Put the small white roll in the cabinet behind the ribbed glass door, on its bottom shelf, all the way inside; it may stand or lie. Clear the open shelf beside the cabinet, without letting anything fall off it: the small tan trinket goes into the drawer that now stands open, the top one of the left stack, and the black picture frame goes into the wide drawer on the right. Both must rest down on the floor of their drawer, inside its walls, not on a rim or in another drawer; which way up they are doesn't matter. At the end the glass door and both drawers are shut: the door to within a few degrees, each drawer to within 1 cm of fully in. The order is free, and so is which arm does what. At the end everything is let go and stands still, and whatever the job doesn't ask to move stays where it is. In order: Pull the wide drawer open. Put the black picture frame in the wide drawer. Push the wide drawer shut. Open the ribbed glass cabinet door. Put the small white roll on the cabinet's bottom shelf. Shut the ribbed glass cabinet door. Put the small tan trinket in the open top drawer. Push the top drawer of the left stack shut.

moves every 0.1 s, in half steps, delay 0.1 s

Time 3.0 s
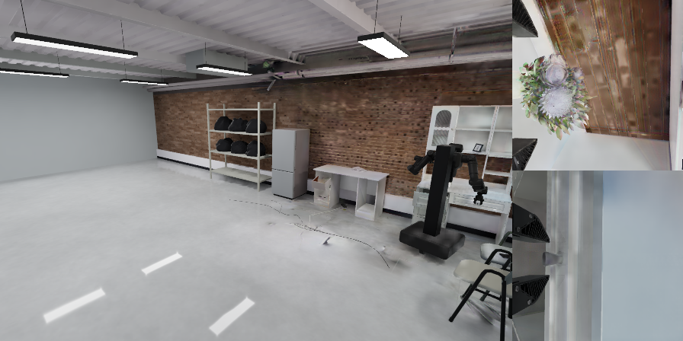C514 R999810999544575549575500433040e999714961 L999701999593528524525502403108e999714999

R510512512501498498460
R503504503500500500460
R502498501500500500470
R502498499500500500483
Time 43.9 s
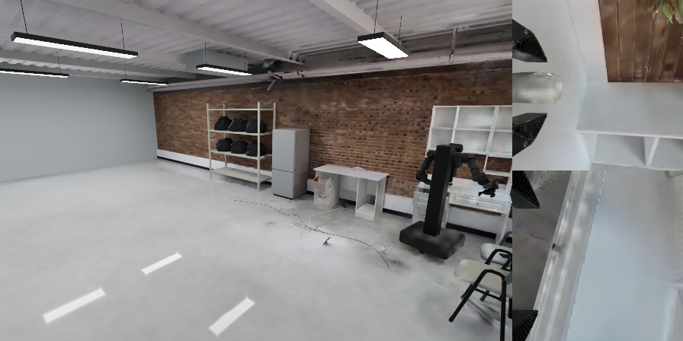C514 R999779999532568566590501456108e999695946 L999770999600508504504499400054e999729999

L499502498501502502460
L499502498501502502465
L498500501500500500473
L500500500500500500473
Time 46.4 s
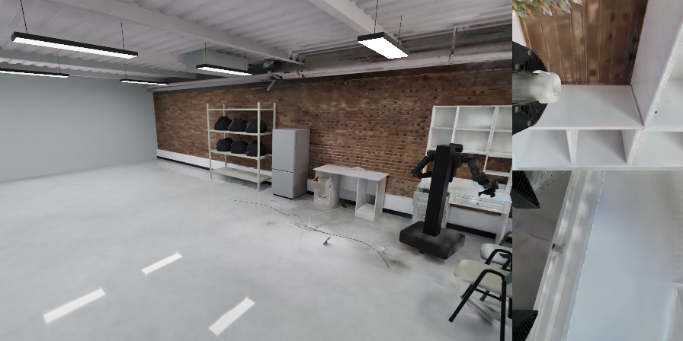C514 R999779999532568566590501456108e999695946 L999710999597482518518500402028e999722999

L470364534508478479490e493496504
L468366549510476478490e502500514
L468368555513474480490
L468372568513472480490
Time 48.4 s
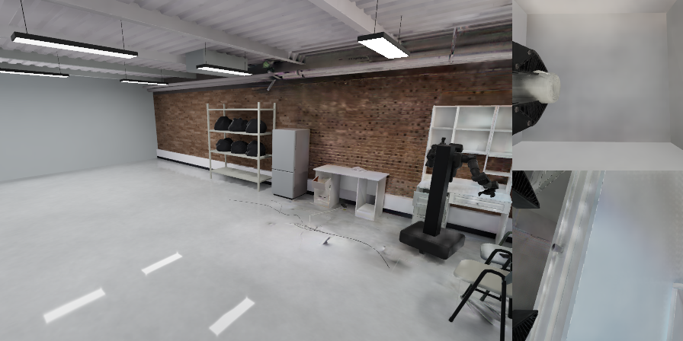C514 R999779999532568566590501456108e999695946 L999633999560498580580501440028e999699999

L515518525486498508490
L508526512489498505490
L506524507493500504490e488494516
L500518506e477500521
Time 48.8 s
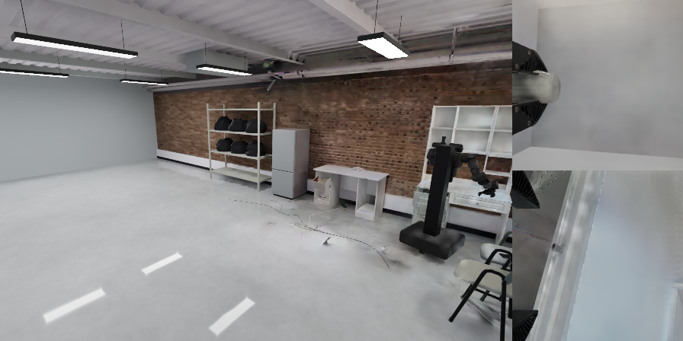C514 R999779999532568566590501456108e999695946 L999637999560507579580500439028e999692999

L495518512
L501516502498500501490
L500512500
L500506500e487498512
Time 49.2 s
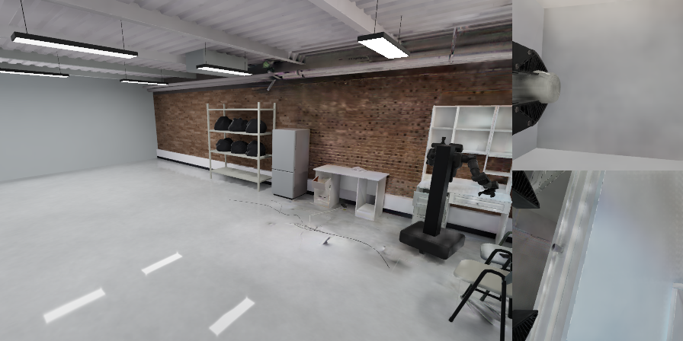C514 R999779999532568566590501456108e999695946 L999639999560508580580500440028e999693999

L499504502e487496514
L498504507
L499504502
hold
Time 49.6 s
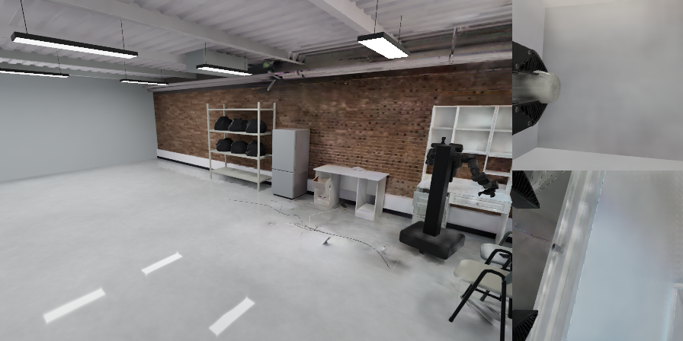C514 R999779999532568566590501456108e999695946 L999640999560508580580500440029e999693999

hold
L498502501499500502528
L498502501499500502528
L501500502500500500525
L502498499499500498510
hold
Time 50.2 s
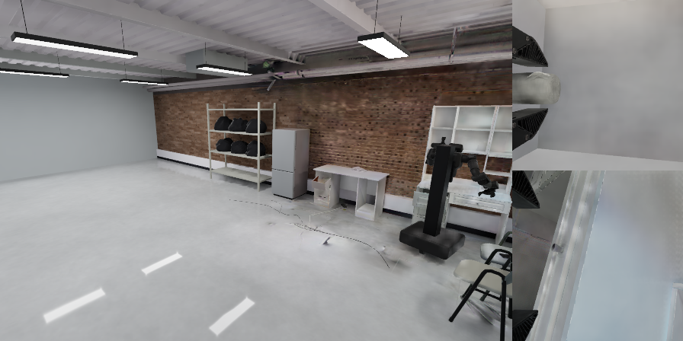C514 R999779999532568566590501456108e999695946 L999640999560509580580500440054e999693999

hold
hold
hold
L490494488
L483490476
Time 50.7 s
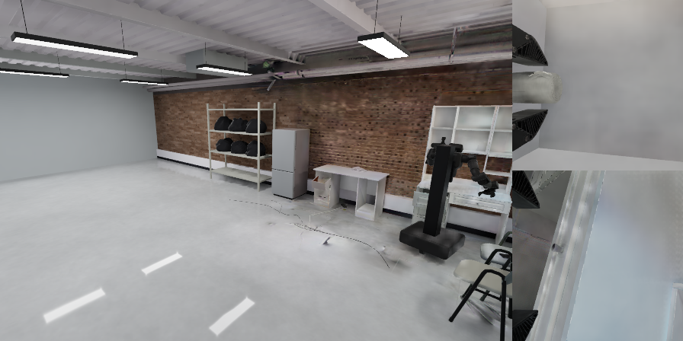C514 R999779999532568566590501456108e999695946 L999640999559510580580500440054e999693999

L466482454503500497500
L452478437505498496500e502514487
L439488420516496489500e466552485
L428500417525492485500
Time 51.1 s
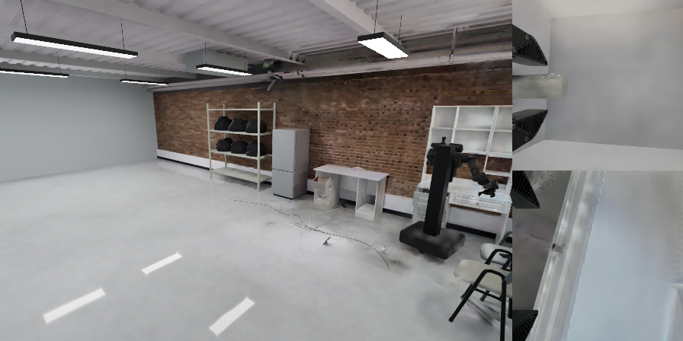C514 R999779999532568566590501456108e999695946 L999635999558502581582499442054e999699999

L423530401536490479500
L420542396543490475500e292610485
L428586409533502486500e252582476
L437612427523514493500
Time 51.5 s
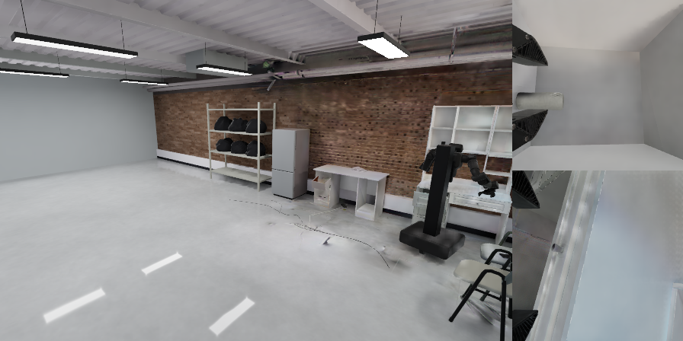C514 R999779999532568566590501456108e999695946 L999641999550470581585498447054e999715999

L441634463509524502489
L450652485498532509489
L436648508495530510483
L429646514495532510488
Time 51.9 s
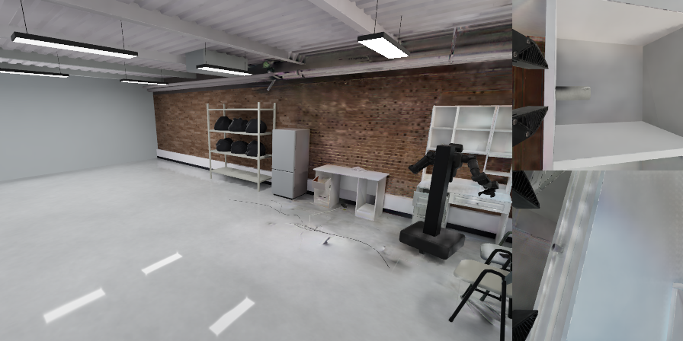C514 R999779999532568566590501456108e999695946 L999665999566466567571500429043e999714999

L400614523496530507481
L377586529497530505486
L364532533501524502481
L359498539502516499486e438430437
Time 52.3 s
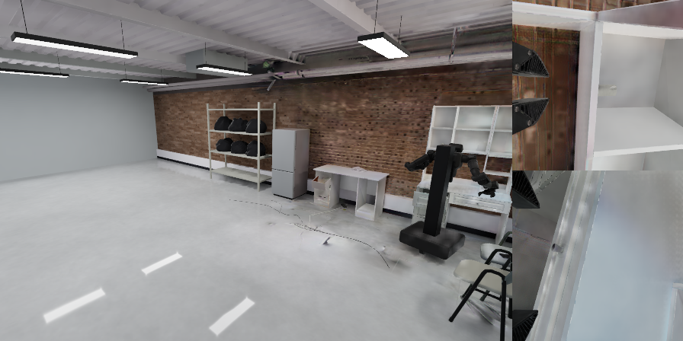C514 R999779999532568566590501456108e999695946 L999680999581467549552499414023e999700999

L367458528507514494485e455442446
L372442527506512492490
L391418513510508485488
L403404503515506479493
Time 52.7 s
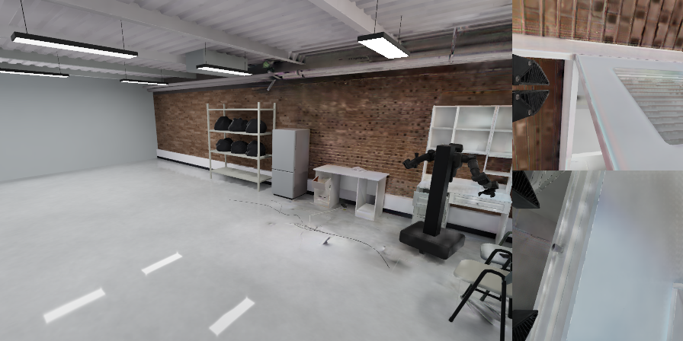C514 R999779999532568566590501456108e999695946 L999667999582458539542499409002e999690999

L431400491516504475500
L450402487513500473500e510520485
L474426483508502479500e511524488
L484450488508500485500
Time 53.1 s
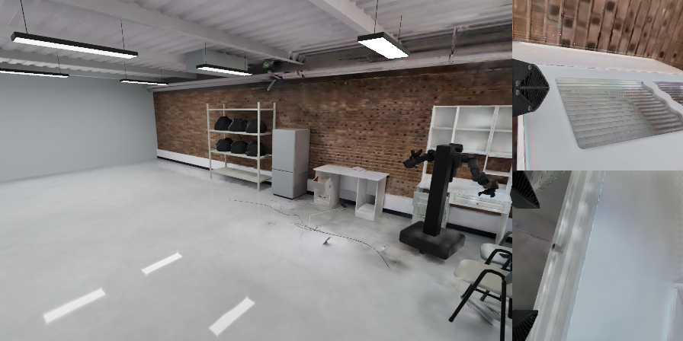C514 R999779999532568566590501456108e999695946 L999649999574442533540499409000e999690999

L494476493505500494500
L497490497
hold
hold
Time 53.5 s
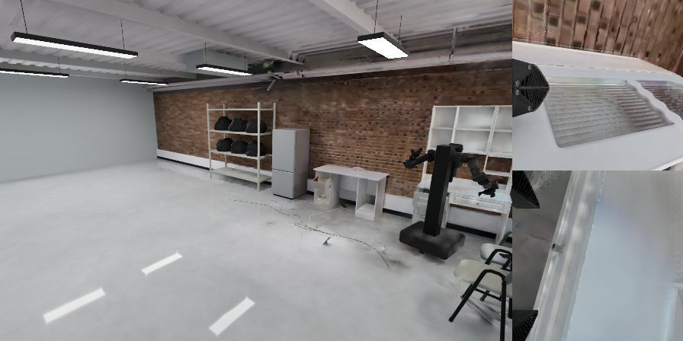C514 R999779999532568566590501456108e999695946 L999646999573439532541500409000e999691999

hold
L510500493
L518502489
L528502481
L535502477499502498500
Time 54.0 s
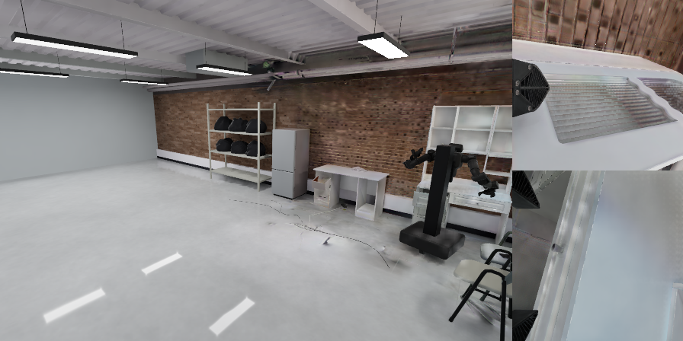C514 R999779999532568566590501456108e999695946 L999646999573439532541501409000e999692999

L545500470
L551502467498500501500
L564500456496500507500
L576500447493500512500
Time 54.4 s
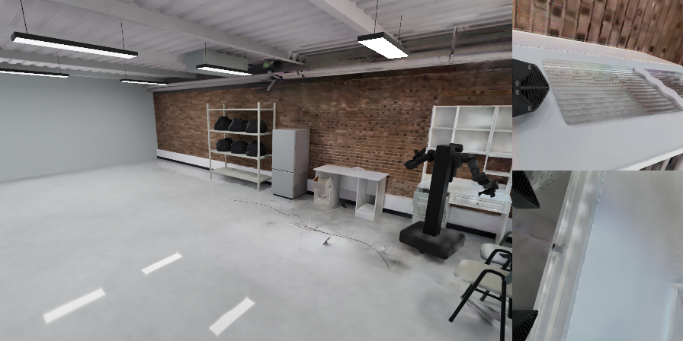C514 R999779999532568566590501456108e999695946 L999647999573441534542500409000e999694999

L585498448494502514500
L587498456494502514500
L592498465494502514500e508510550
L594496471494500514500e516514568
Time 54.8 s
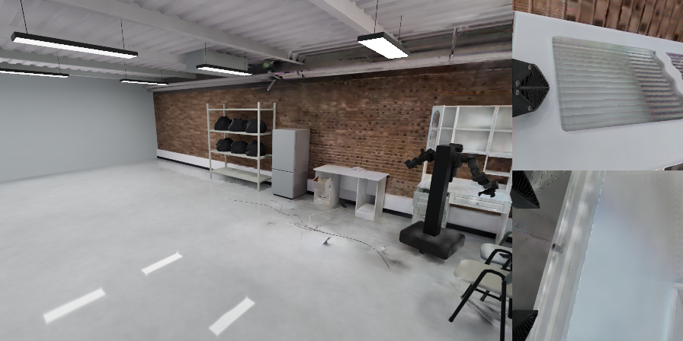C514 R999779999532568566590501456108e999695946 L999648999579452539543499410000e999693999

L593494481496500514500
L594492487496502514500
L594494500495502512500
L593492506495502512500
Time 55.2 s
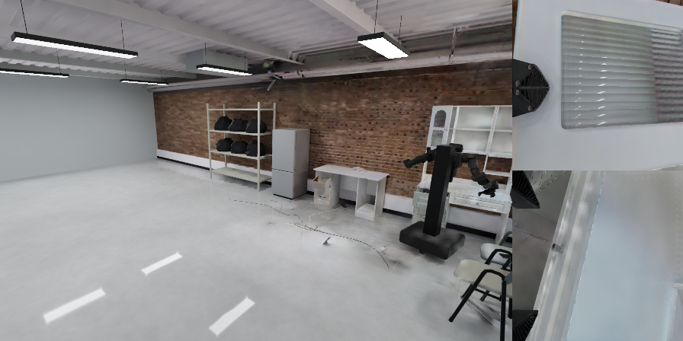C514 R999779999532568566590501456108e999695946 L999648999583463542545499411000e999693999

L589494520496500514500
L585494527496500516500
L566494527497500511500
L548494522498500509500
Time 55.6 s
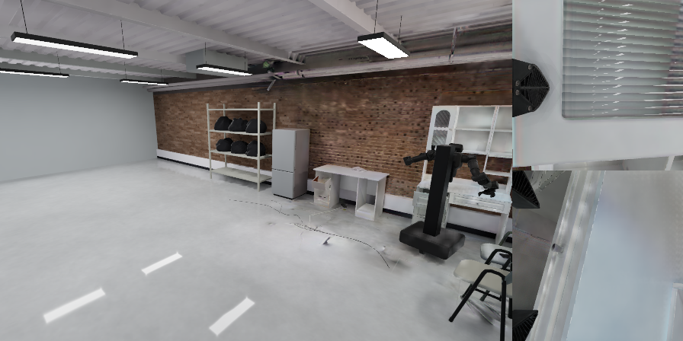C514 R999779999532568566590501456108e999695946 L999647999586473544546499411000e999688999

L530498516
L520496511499500502500
L515500510
L515500510499500502500
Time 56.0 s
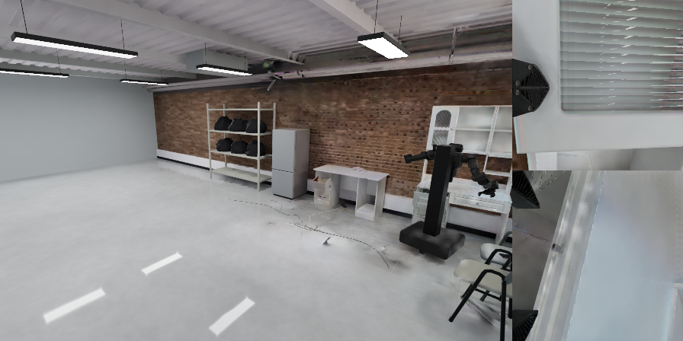C514 R999779999532568566590501456108e999695946 L999647999586476544546499411000e999682999

L514502511
L511500509499498504500
L509500508
L508498506
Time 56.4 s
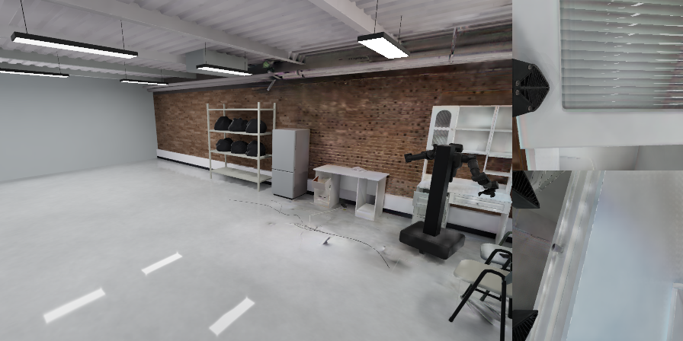C514 R999779999532568566590501456108e999695946 L999647999587479545546500411000e999680999

L506500505
L503500503
hold
hold
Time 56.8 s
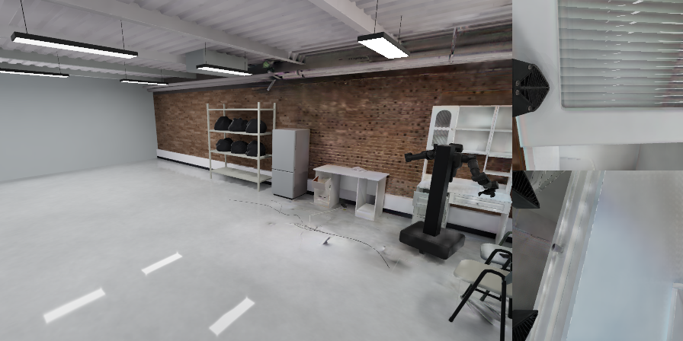C514 R999779999532568566590501456108e999695946 L999647999587479545546500411000e999679999

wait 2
L491498492
L482498482
L479492458497500503514
L478490440495498506505
L509480431493496512507
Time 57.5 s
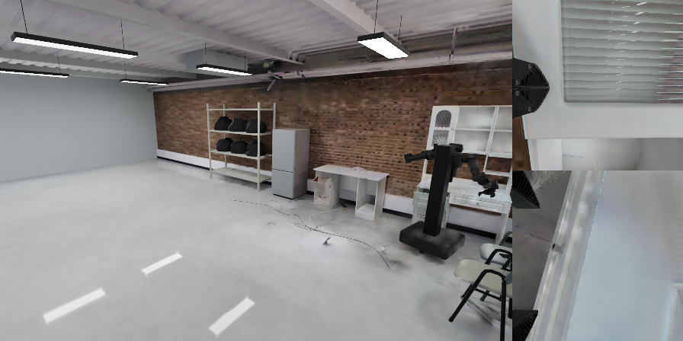C514 R999779999532568566590501456108e999695946 L999647999586484548549498413005e999671999

L544482435489494520500
L564474434492496521508
L568482439492496523506
L576484438489494528511
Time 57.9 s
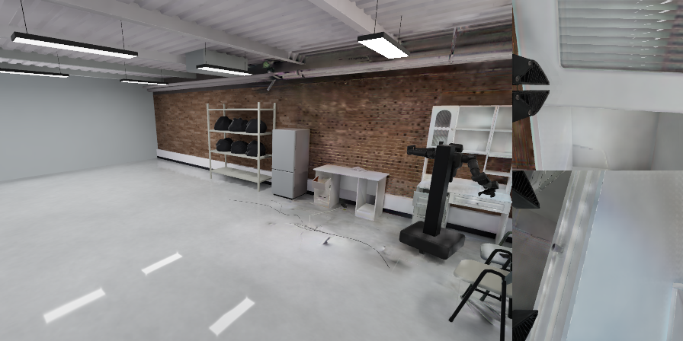C514 R999779999532568566590501456108e999695946 L999644999585501553553497415011e999643999

L586480431486492529509
L597476441485482527516
L605478453484472525512
L596486493490456517517
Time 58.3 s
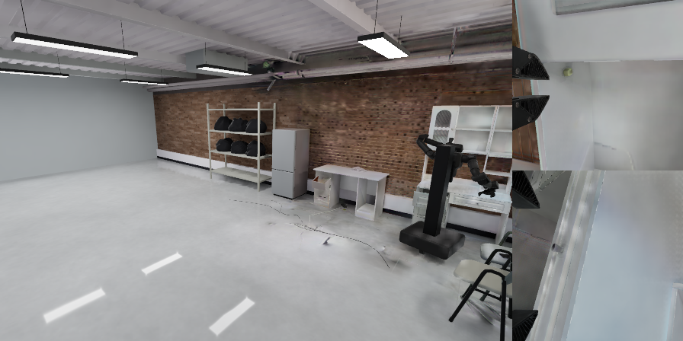C514 R999779999532568566590501456108e999695946 L999642999573527563565498424026e999609999

L584496530496444509512
L560514557499444502513e635474411
L542516567503448497508e609490416
L521508557508462498506
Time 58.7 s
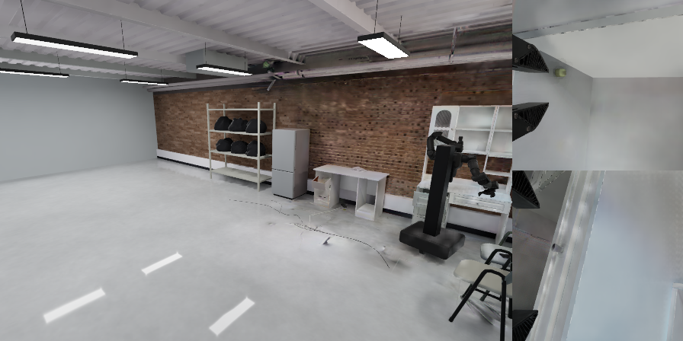C514 R999779999532568566590501456108e999695946 L999642999542529586590499456041e999601999

L513510538504478499500
L504508520500490500500
L500504506e507496488
Le501494489
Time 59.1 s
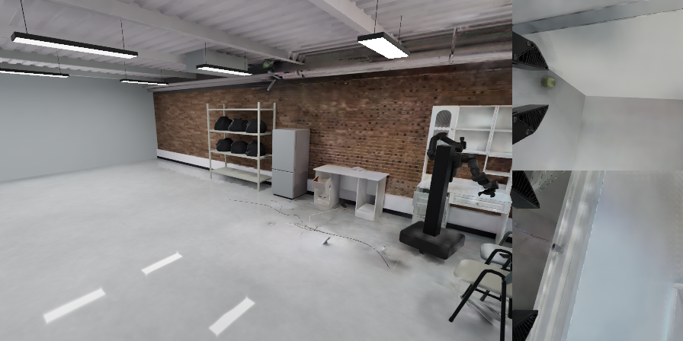C514 R999779999532568566590501456108e999695946 L999644999534529590594499465044e999601999

hold
hold
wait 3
L504508513500498500500
L508516527502496499500
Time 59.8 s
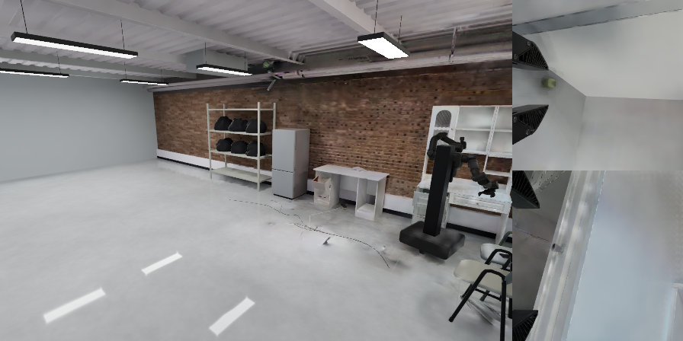C514 R999779999532568566590501456108e999695946 L999643999534528590594499465044e999602999

L512528542502494499500
L514536550501492502500
L515530546501494502500
L516520535500496500500
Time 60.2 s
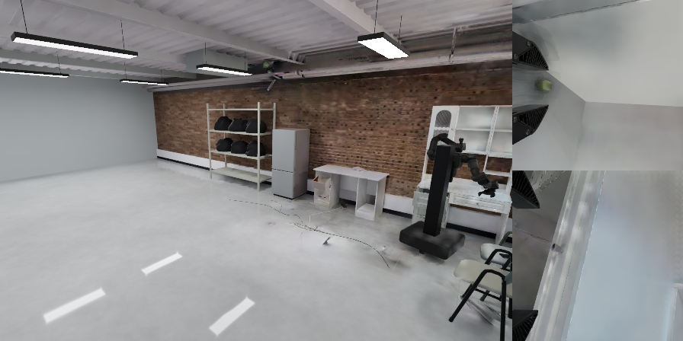C514 R999779999532568566590501456108e999695946 L999649999530527592595500469044e999605999

L519512530
L521508529
L520506527
L520506525
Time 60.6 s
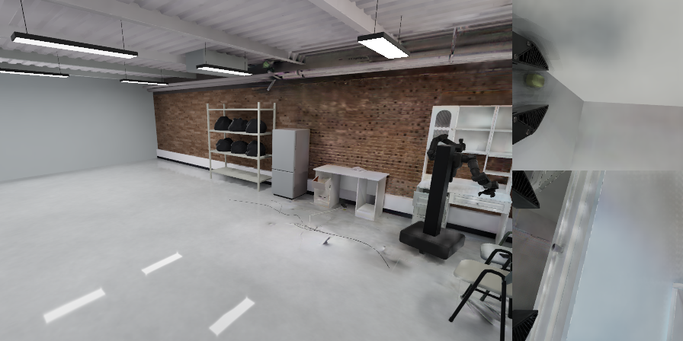C514 R999779999532568566590501456108e999695946 L999650999529527592595500470044e999608999

L514506519
L508504512
L504502507
L501502504
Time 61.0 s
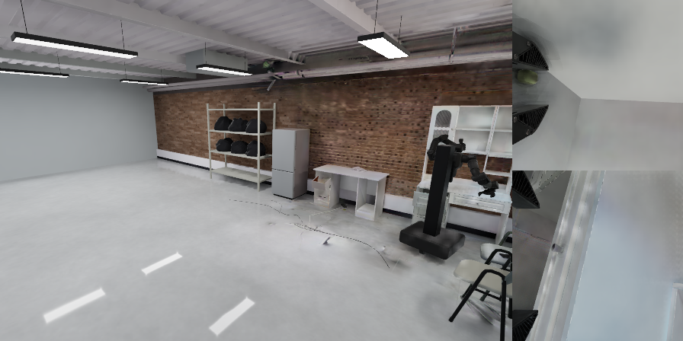C514 R999779999532568566590501456108e999695946 L999651999529527592595500470044e999610999

hold
hold
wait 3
L500502500501500502460
L500502500501500502460
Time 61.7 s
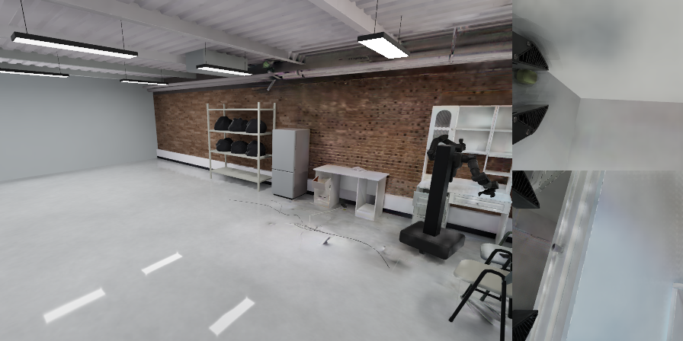C514 R999779999532568566590501456108e999695946 L999651999529527592595500470034e999610999

L502500499500500500467
L500500500500500500486
L499500498500500500487
L501500498500500500487
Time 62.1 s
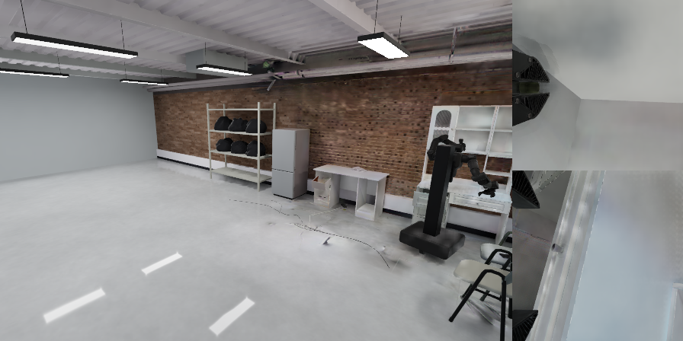C514 R999779999532568566590501456108e999695946 L999651999528527592596500470015e999610999

hold
L500492494
L499484490
L499476488
L499474488
L500484492
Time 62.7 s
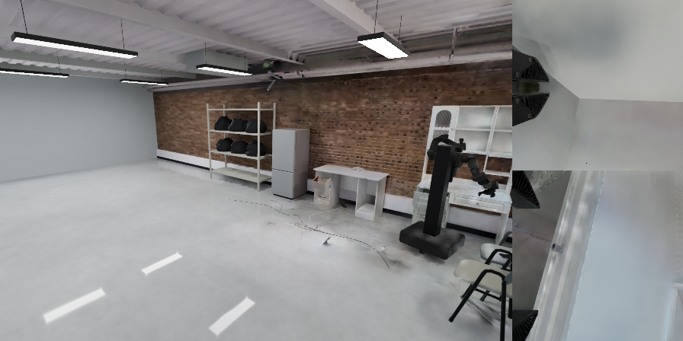C514 R999779999532568566590501456108e999695946 L999648999528527592596500471015e999609999

L501494496
hold
hold
L498492486
L494486473
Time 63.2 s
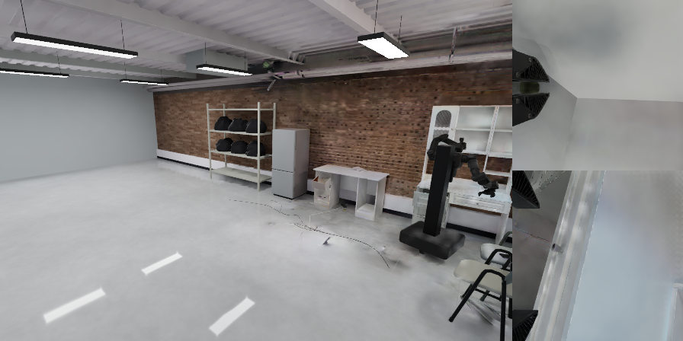C514 R999779999532568566590501456108e999695946 L999647999528527592596501471015e999607999

L485472442501508498490
L474464418501516498490
L460462399503542497490
L452464393505564496490
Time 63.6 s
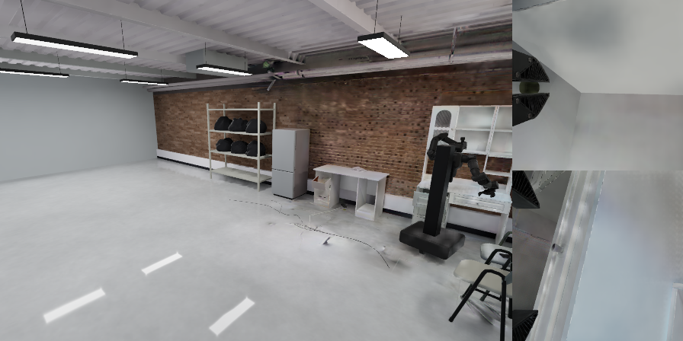C514 R999779999532568566590501456108e999695946 L999642999542525587590500456014e999602999

L437502404502564499490
L433532413501560502490
L435582440497546511490
L436610460494534516490
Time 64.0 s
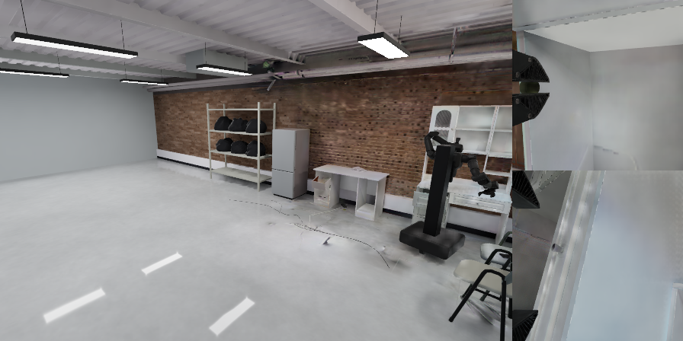C514 R999779999532568566590501456108e999695946 L999647999574526562563501423015e999600999

L441626467492530517490
L439626470492528517490
L440630472493528519490e455562555
L440632472491528519490e455570555
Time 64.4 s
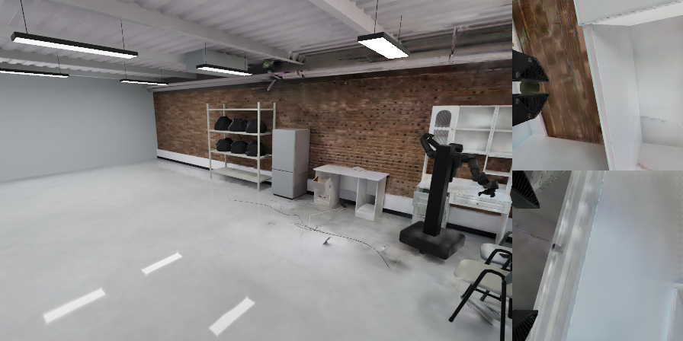C514 R999779999532568566590501456108e999695946 L999672999583537542544505410015e999608999

L440634472489528520490
L439632470491528519490
L436628473493526519490
L431628472493524519490e453574532
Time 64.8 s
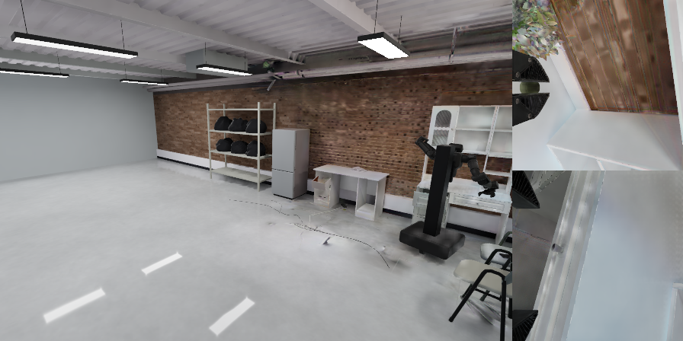C514 R999779999532568566590501456108e999695946 L999697999585549522522504403015e999621999

L425626472492522521490e450576527
L421622471492520521490
L417614472495516518490
L411612472493514521490
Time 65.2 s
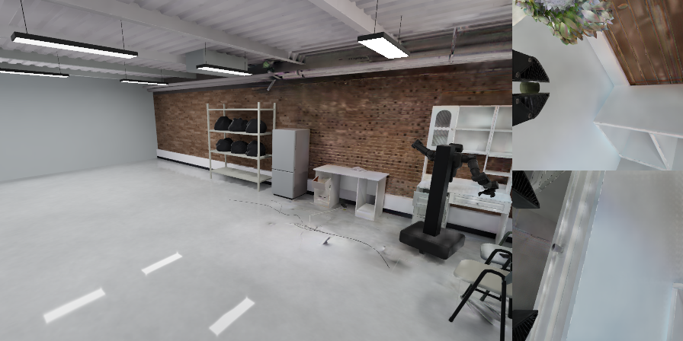C514 R999779999532568566590501456108e999695946 L999721999580560507506503400014e999633999

L403610468494512523490
L402602472497510520490e467540501
L394598470495508520490e467538501
L390594472498504521490
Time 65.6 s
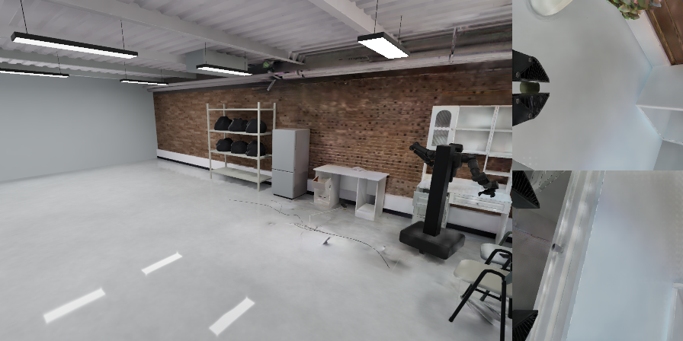C514 R999779999532568566590501456108e999695946 L999741999571570498497501400014e999640999

L386590473500502521490
L383588471498502521490
L383590471498502521490
L386590473500502521490
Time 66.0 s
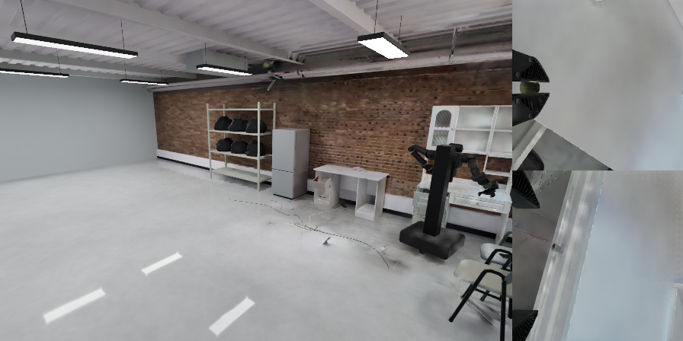C514 R999779999532568566590501456108e999695946 L999758999562579497494501400014e999648999

L395600474499500519490
L405608475499500517490
L427602479498500513490
L449590488500500508490
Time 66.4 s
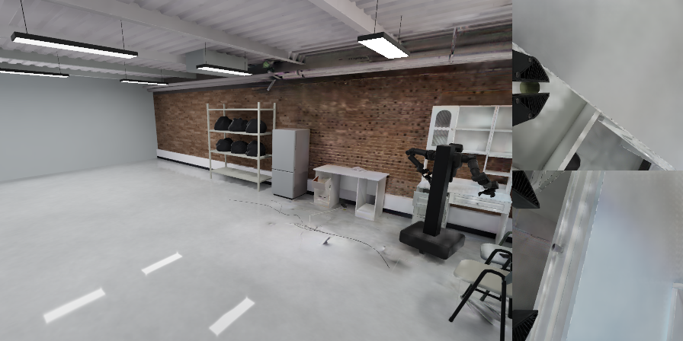C514 R999779999532568566590501456108e999695946 L999778999552585496492500400015e999662999

L467586493
L471590494499498504490
L480610495
L487628498
